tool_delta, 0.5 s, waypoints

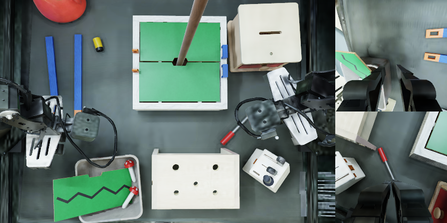R 233 557 8, -23 95 -20, -35 11 93, 0. L -235 588 -61, 4 92 -40, -1 40 92, 18. Camera 701, 3 100 3, 100 -3 0

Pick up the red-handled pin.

R494497505501501485500 L502510498492503518501
